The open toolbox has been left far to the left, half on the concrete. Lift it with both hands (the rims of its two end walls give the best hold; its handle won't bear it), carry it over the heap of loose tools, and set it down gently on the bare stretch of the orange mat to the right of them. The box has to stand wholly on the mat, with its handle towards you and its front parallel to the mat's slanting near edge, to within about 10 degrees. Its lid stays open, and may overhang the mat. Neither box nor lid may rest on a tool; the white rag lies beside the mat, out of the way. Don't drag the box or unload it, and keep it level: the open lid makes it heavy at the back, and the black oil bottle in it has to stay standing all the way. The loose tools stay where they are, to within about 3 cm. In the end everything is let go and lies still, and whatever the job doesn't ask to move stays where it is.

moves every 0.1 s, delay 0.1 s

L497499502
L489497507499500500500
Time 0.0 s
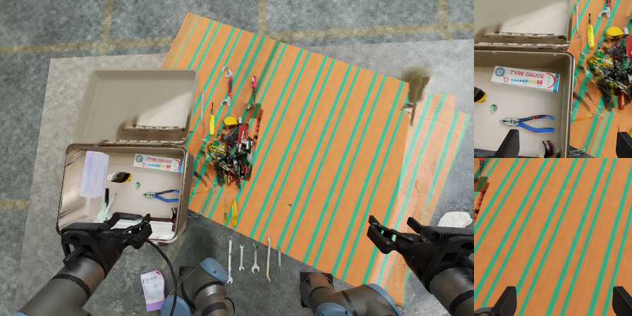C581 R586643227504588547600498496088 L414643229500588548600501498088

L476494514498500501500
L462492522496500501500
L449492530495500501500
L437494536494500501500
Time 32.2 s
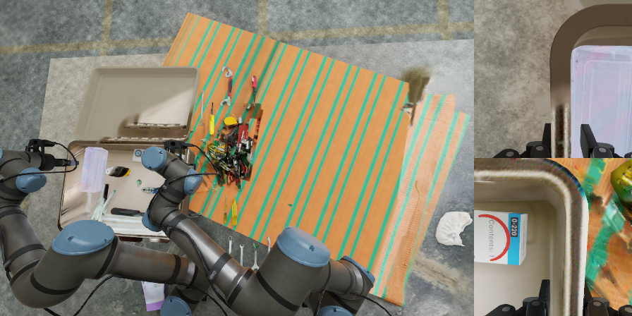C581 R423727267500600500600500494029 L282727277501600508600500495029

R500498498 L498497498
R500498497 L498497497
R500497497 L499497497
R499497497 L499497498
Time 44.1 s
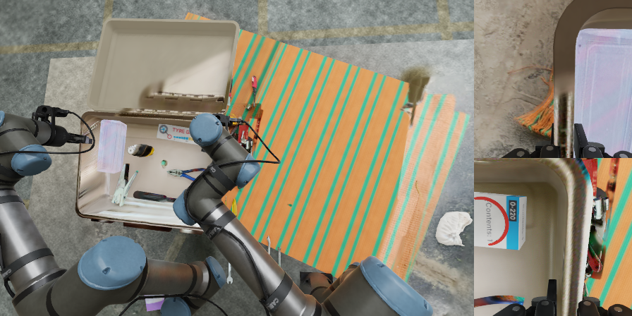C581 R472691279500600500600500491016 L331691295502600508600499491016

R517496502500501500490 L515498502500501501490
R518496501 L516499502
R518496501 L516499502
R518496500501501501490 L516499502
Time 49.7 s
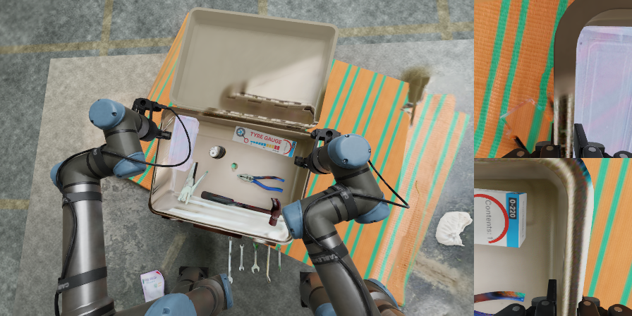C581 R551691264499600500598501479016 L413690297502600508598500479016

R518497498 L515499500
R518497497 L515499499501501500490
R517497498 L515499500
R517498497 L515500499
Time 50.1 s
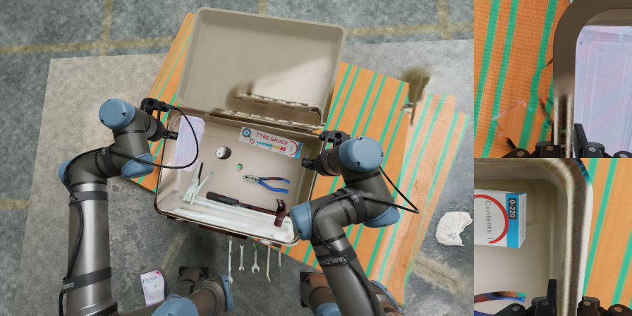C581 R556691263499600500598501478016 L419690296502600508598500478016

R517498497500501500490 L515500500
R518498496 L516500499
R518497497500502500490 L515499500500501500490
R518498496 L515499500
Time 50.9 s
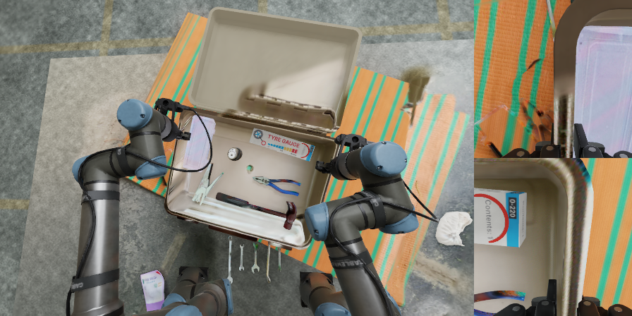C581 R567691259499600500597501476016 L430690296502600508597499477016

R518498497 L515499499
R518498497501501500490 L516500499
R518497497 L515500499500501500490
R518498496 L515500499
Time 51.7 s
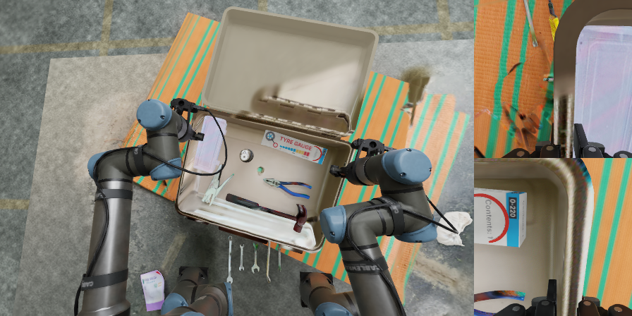C581 R578691256499600500597501474016 L442690295502600508597500475016

R517498496 L514500500
R517497497 L514500500
R517498496501501499490 L514501499500501500490
R518498496 L515501500
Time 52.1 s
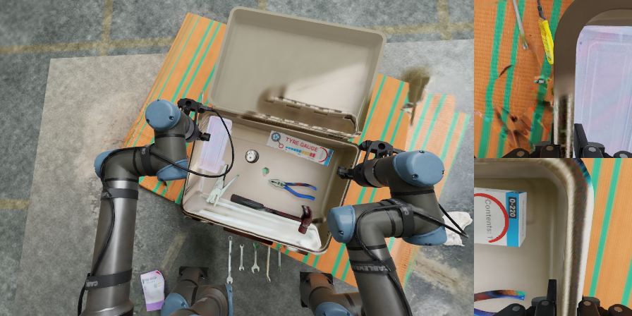C581 R584691254499600500596501473016 L448690295503600508596500474016

R518498496 L515501500
R518498497501501500490 L515501500
R517498496 L515501500500501501490
R517498496501502500490 L515501500
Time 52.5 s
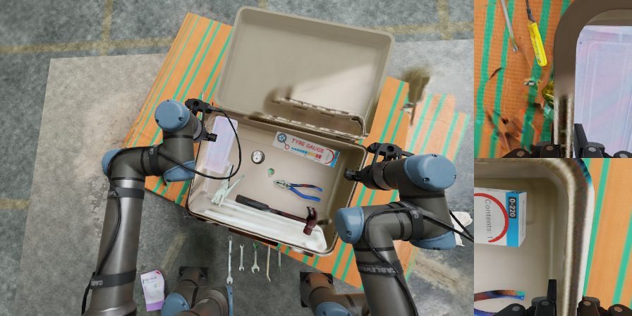C581 R589691253499600500596501472016 L454690294503600508596499473016

R517497496 L515501500
R518497496 L515501499
R518498496 L515502500500501500490
R518498496500501499490 L515502500
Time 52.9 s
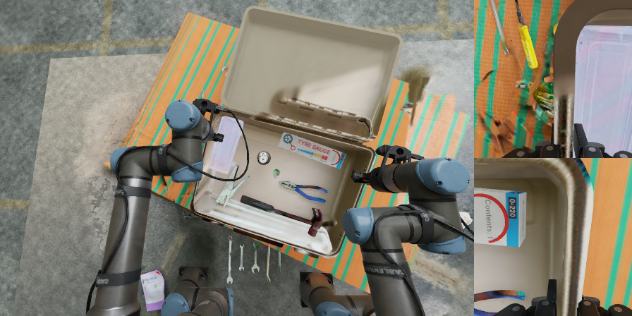C581 R595691251499600500596501471016 L460690294502600508596500472016

R516498496 L514502500
R517498496 L514500500
R517498497501501500490 L514501500
R518498496 L515501500500501500490
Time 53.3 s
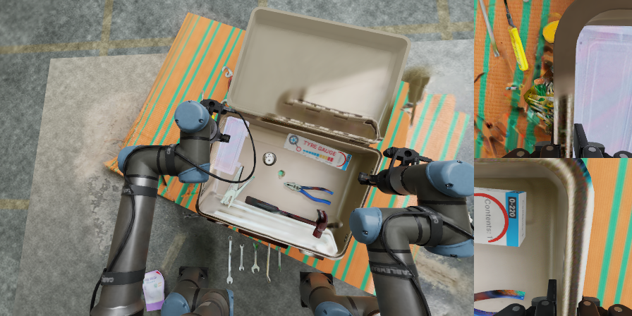C581 R600691249499600500596501471016 L466690294503600508596500471016

R518498496501502500490 L515502500
R518498495 L515501500
R517498496 L514501500499501500490
R517498496 L514501499
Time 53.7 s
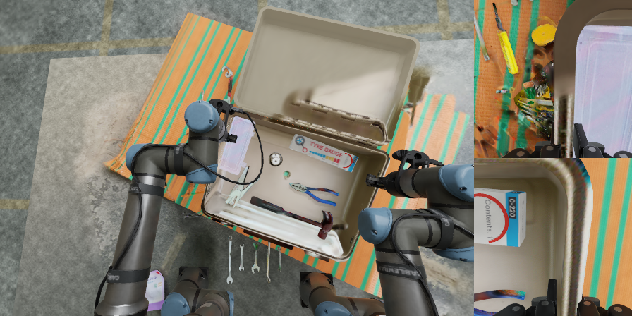C581 R605691247499600500595501469016 L472690293503600508595500470016

R517497496500501499490 L514502500
R518497496 L515502499
R518498496 L515502500500501501490
R519499496501501499490 L515501499
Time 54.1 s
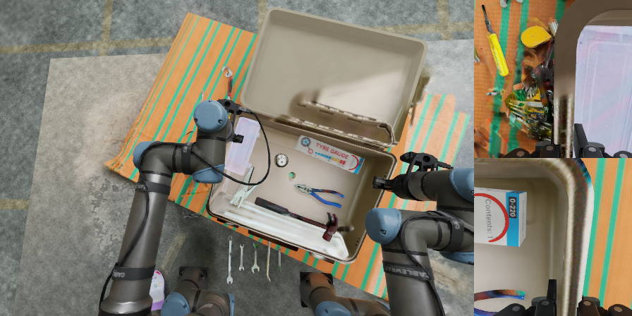C581 R611691245499600500595501468016 L477690293503600508595499469016

R518498496 L515501500
R518498496501502500490 L514501499
R518498496 L515502499500501500490
R518498496 L515502499
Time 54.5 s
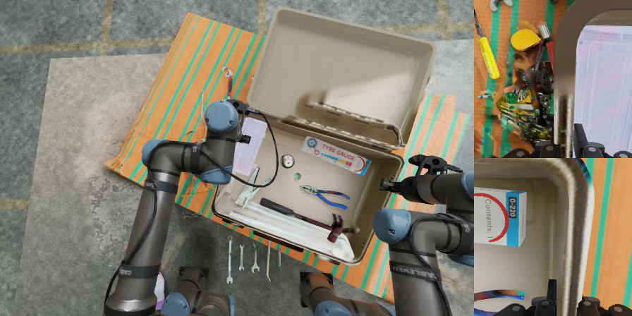C581 R616691243499600500595501467016 L483690292503600508595500468016

R518498496 L515502500
R518498496500501499490 L515501501
R516498496 L513501500
R516499496 L513501499500501501490
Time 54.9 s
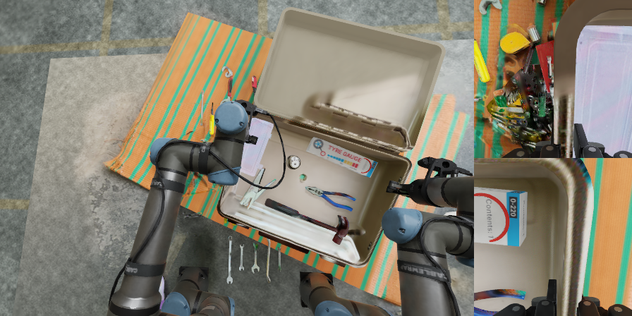C581 R621691242499600500594501467016 L489690292503600508594500467016

R517498496501501499490 L514501499
R519498496 L515502499
R519498497501502499490 L515502500499501500490
R518498496 L515502499
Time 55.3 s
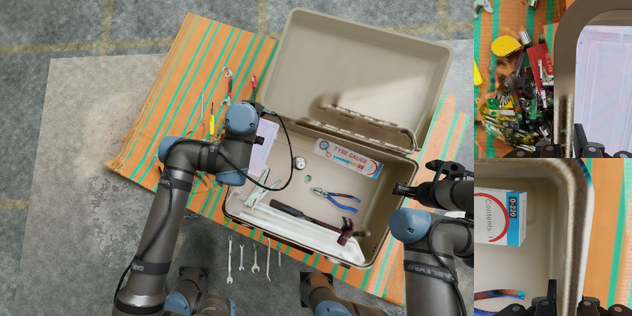C581 R627691240499600500594501466016 L495690291503600508594500466016

R517498496 L514502500
R517499496 L514503499
R517500496 L514503499500501500490
R518500496500501500490 L515503499
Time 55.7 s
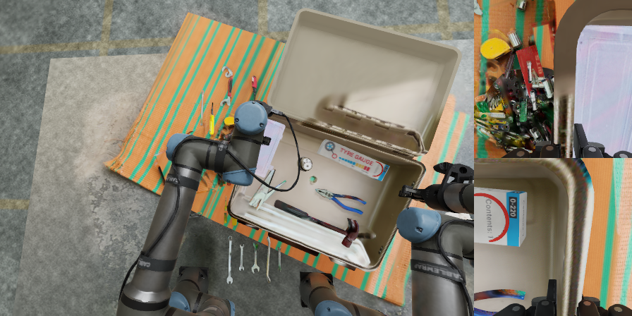C581 R632691238499600500594501465016 L500690291503600507594500465016

R517499497 L513503500
R517501497500502499490 L513504500
R517502496 L513505500
R518503496 L515506500500501501490
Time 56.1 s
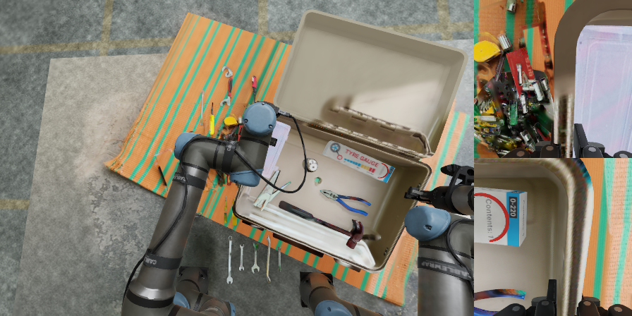C581 R637692236499600500593501464016 L506691290504600507593499464016

R517503495 L514506500
R516503496501501500490 L513507500
R517504496 L513507500
R517505496 L514508501500501500490
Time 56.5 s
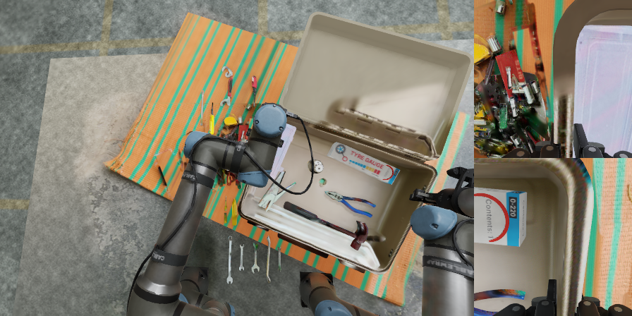C581 R642694234499600500593501463016 L511693290503600507593500463016

R516506496500501499490 L512507500
R515506496 L512508500
R515507496 L512509500
R516508495 L513511500
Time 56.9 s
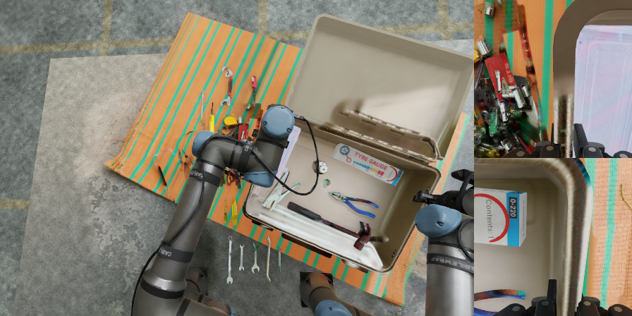C581 R646696233499600500593501462016 L516695289503600507593500462016

R515508496500501499490 L512510500
R514509496 L511511500500501500490
R514509496 L510512500
R514510496500501500490 L510513500
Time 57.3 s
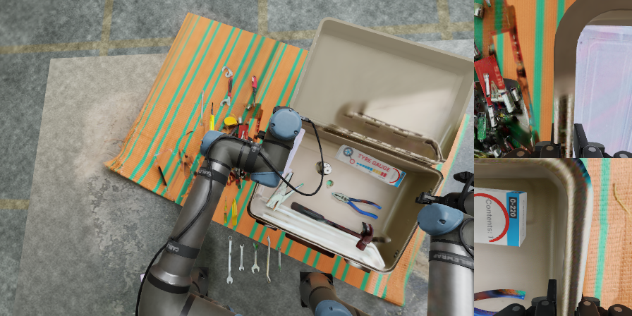C581 R650700231499600500592501462016 L521699289504600507592500462016

R513511496 L509514499
R512511497 L508514500
R511511497501501499490 L507514500
R509507498 L505511500500501501490
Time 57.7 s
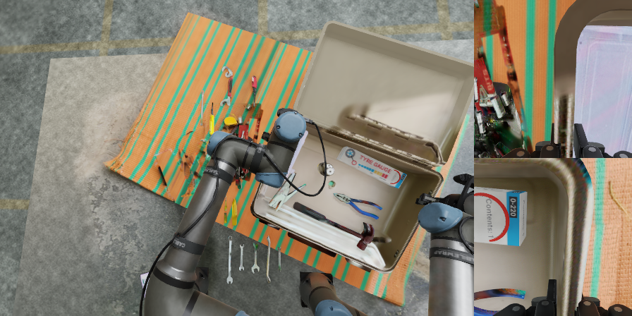C581 R654704230499600500592501461016 L525703288504600507592499461016

R508507498 L503511500
R508506499 L502511500
R508508499 L503512500
R507508499 L502511500
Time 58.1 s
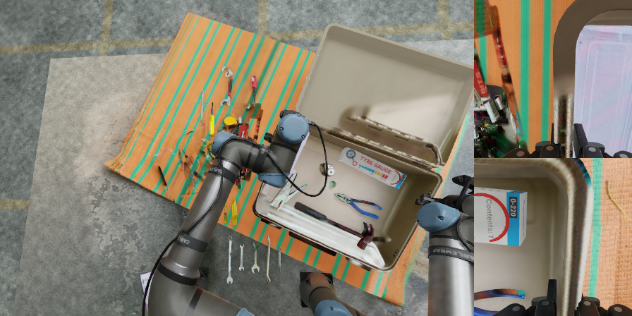C581 R656707230499600500592501461016 L527706288504600508592500460016

R507507499 L502510500
R506506499 L501510500
R505505499 L501509500
R504505499 L500509500
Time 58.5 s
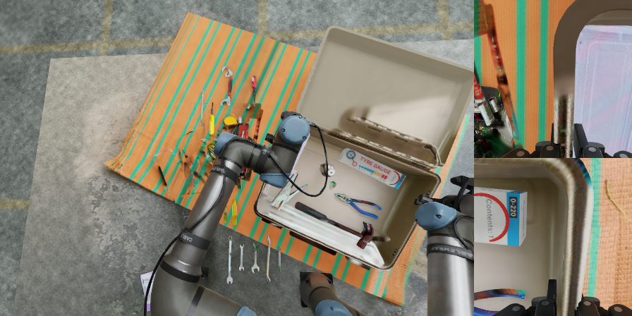C581 R657710229499600500592501460016 L528709288504600508592500460016

R505505499 L500509500
R505504500 L500508500
R505504500 L500507500
R504503499 L499507500
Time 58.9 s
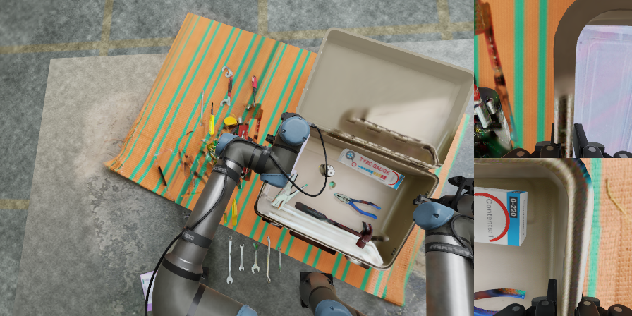C581 R657712229499600500592501460016 L528711288503600508592500460016

R504503499 L499507500
R504502499 L499506500
R505502500 L500505501
R504501500 L499505500
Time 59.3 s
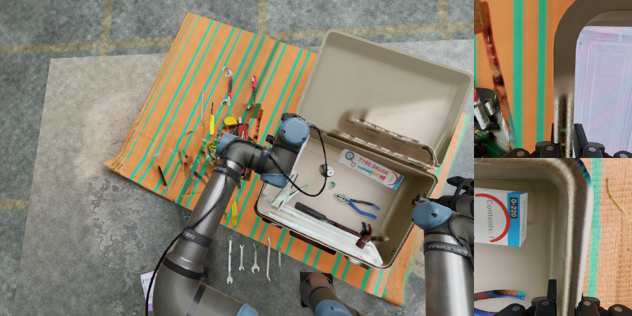C581 R657713229499600500592501460016 L529712288503600508592500460016

R504501500 L499505500
R504501500 L499504500
R504502500 L499504501
R504502499 L499505501
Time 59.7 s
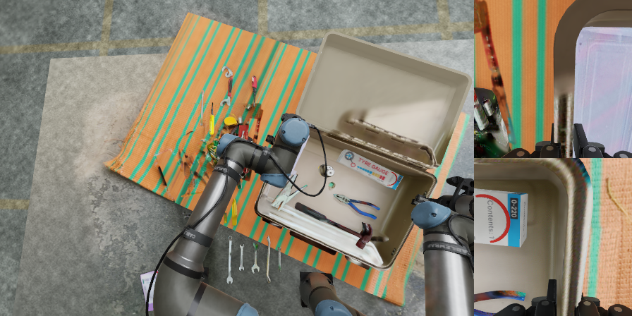C581 R657714229499600501592501460016 L529713288503600507592500460016

R504502499 L499506500
R504502500 L499505500
R504502500 L498505500
R503502500 L498505501
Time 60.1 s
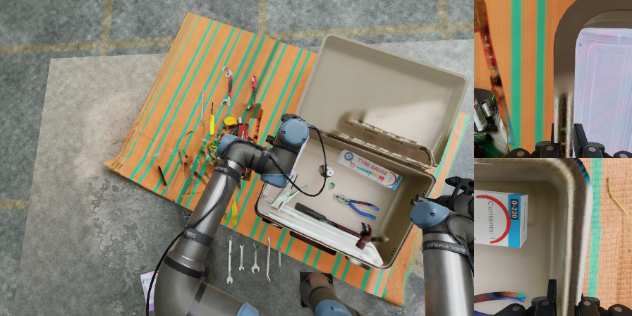C581 R657715229499600500592501461016 L529714288503600507592500460016

R503502499 L498506501
R503501499 L499505501
R504500500 L498504500
R504499500 L498502500
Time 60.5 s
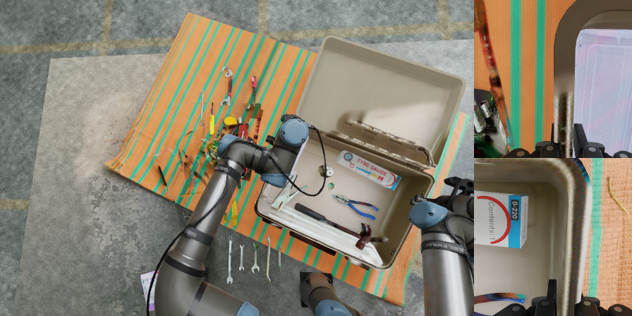C581 R657716229499600501592501460016 L529715288503600507592500460016

R504499500 L498502500
R504498500
R504498500
R504498500
R504498500
R504498500
R504498500
R504498500
R504498500
R504498500
R504498500
R504501501 L499503502
R505503503 L500505503
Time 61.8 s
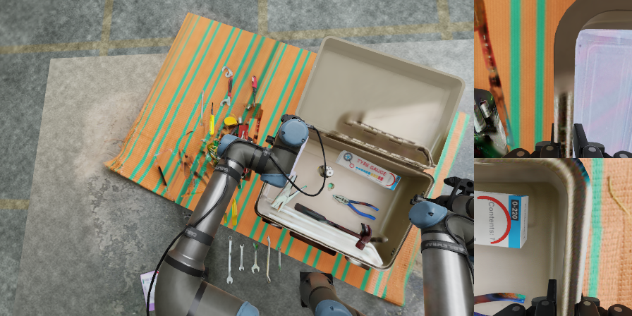C581 R657716229499600500592501461016 L529715288503600507592500460016

R505505504 L500508505
R505506504 L500509505
R505505504 L500508505
R505506504 L500508505
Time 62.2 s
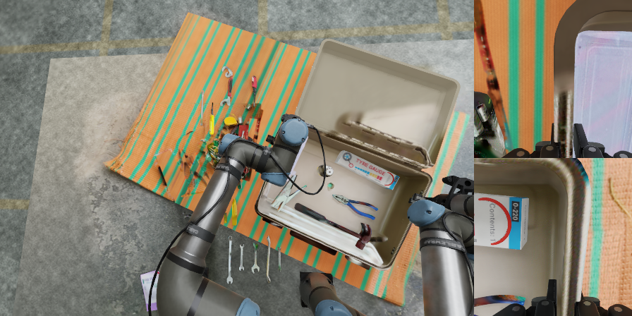C581 R658718230499600500592501460016 L529717289503600507592500460016

R505505504 L500507505
R505505504 L500507505
R504503503 L499505504
R504502503 L499505503
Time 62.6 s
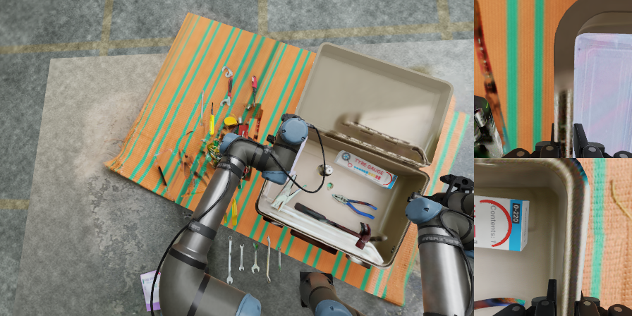C581 R658721231499600500592501460016 L530719290503600507592500460016

R504502503 L499505503
R504503503 L499505503
R504502503 L499505503
R504501502 L499504503
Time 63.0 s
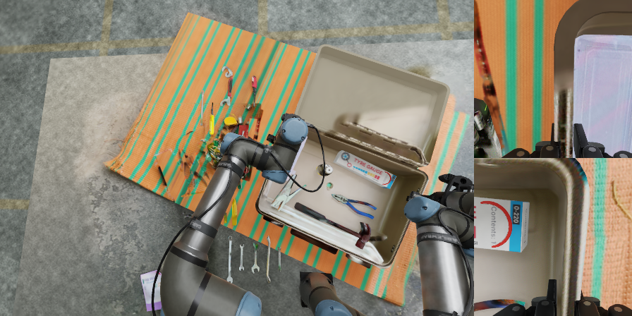C581 R659722232499600500592501460016 L530721291503600507592500460016

R504501502 L499504503
R504501502 L499503502
R504501502 L499504502
R504501502 L499504502
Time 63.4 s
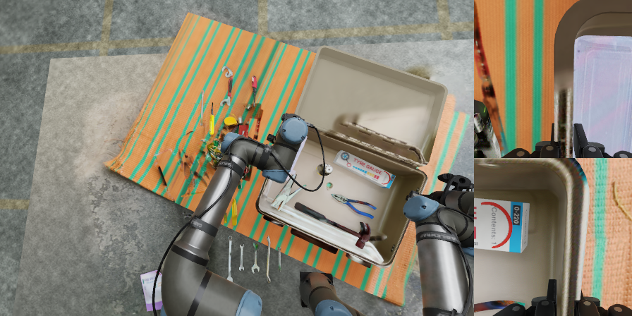C581 R659723232499600500592501460016 L531722291503600507592500460016

R504501502 L499504502
R504501502 L498504502
R504501502 L499504503
R504501502 L499504503
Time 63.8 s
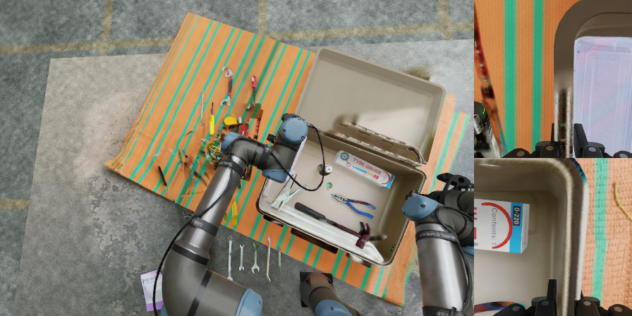C581 R659724232499600500592501460016 L531722291503600507592500460016

R504500502 L498503502
R504500502 L498503502
R504501502 L498503502
R504501502 L498504502
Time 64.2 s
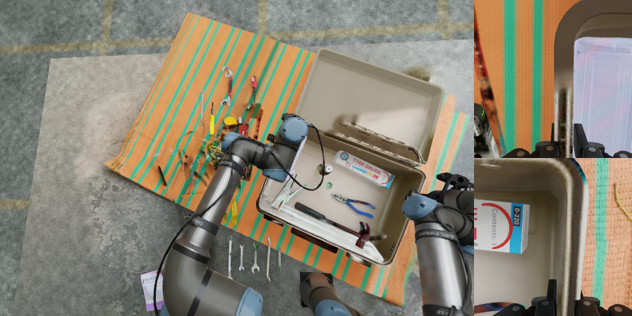C581 R659724233499600500592501460016 L531723292503600507592500460016

R504500502 L498503502
R504500501 L498504502
R504500501 L498503502
R503499501 L498502502
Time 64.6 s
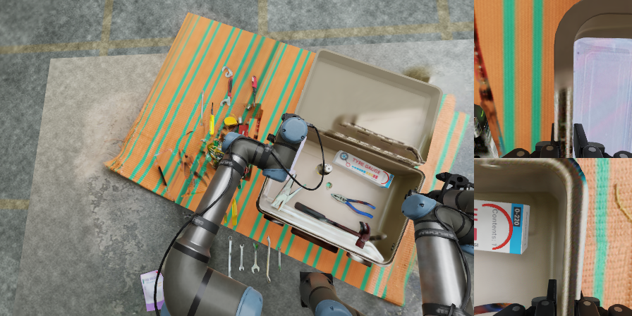C581 R659725233499600500592501460016 L531724292504600507592500460016

R503499501 L498502501
R503499501 L498502501
R503499501 L498502501
R503499501 L498502501
R503499501 L498502501
R503499501 L498502501
R503499501 L498502501
R503499501 L498502501
R503499501 L498502501
R503499501 L498502501
R503499501 L498502501
R503500501500501499525 L498502501500500500525
R503500501500501499525 L498502501500500500525
R503500501500501499540 L498503501500500500540
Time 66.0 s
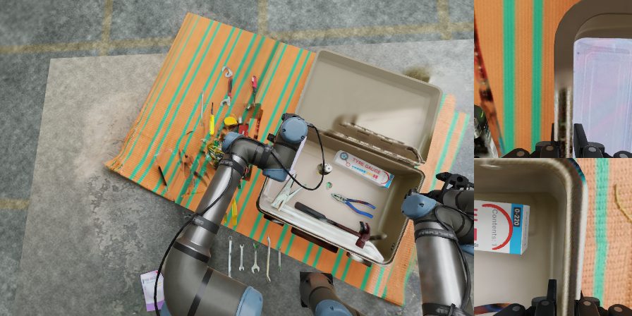C581 R660725233499600501592501460020 L531723292504600508592500460021

R501501500500500500536 L499504498499500501534
R501495499500500500540 L500498498499500501540
R501489499500500500540 L500492498499500500534
R500484499500500500528 L501487498500500500526
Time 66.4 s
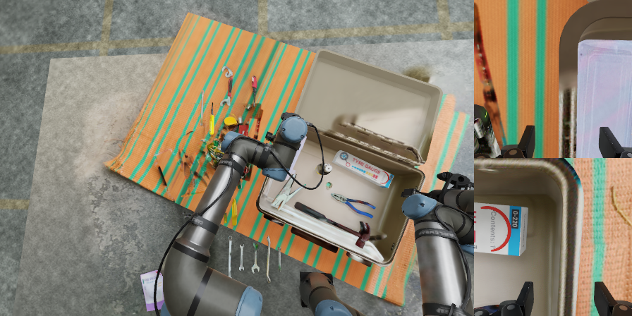C581 R660724233500600501592501460066 L530723293503600508592500460069

R500483499500500500517 L500485498500500500512
R500483498500500500505 L499484498
R500483498 L500484497
R500484498 L500485498
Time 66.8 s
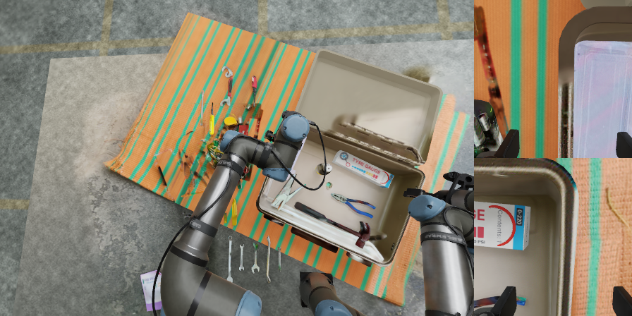C581 R660718233499600500592501460088 L530717292503600508592500460088

R499484497 L499485497
R498484496 L499485496
R498484495 L499484494
R498484495 L499485495
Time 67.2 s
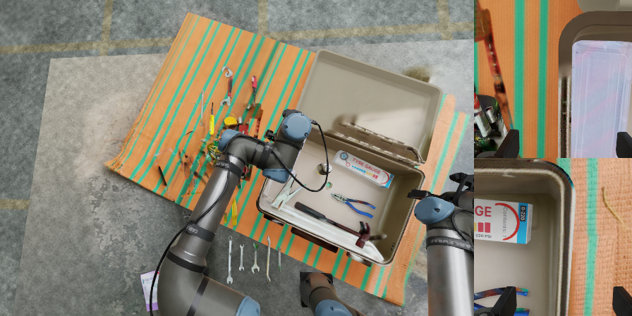C581 R659712232499600500592501460088 L530711291503600508592500460088

R499484496 L499486495
R498484495 L498486494
R498485493 L498486493
R497485492 L497486492
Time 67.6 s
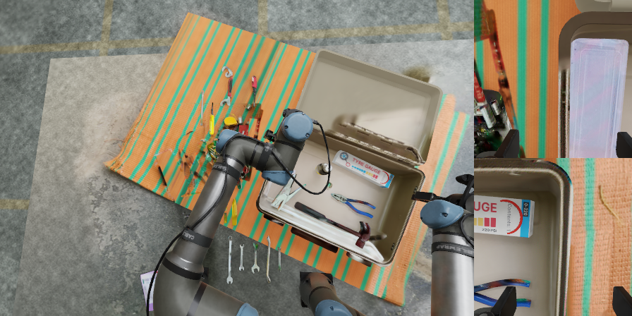C581 R659707230499600500592501460088 L529706290503600508592500460088

R497485492 L497487491
R497486493 L497488491
R499491496 L498493494
R500496498 L500498497
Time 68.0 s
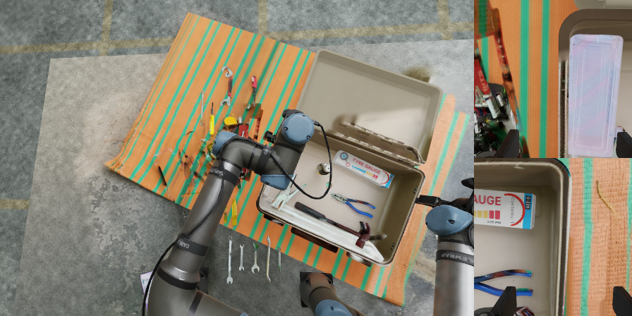C581 R658702227499600501592501460088 L528701287503600508592500460088

hold
hold
hold
hold
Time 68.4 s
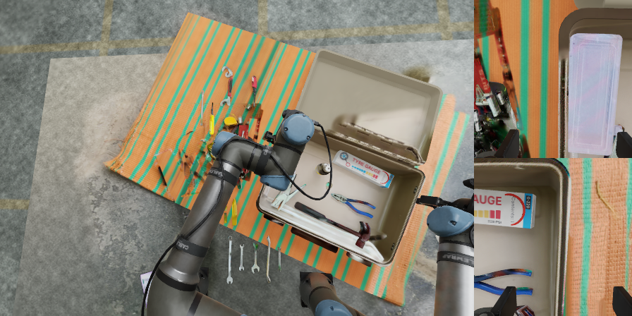C581 R658701227500600501592501460088 L528700287503600508592500460088

hold
hold
hold
hold
